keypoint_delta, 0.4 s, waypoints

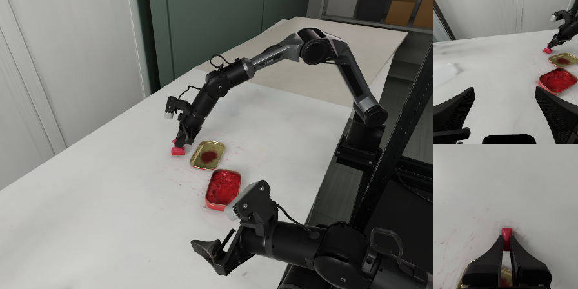R -113 543 718, -51 86 -3, -4 1 100, 10. L 3 444 332, -73 44 52, 60 7 80, 100. Camera 593, 0 61 79, 100 0 0

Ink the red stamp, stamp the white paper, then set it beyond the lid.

R499507498500499480499500520 L500500500
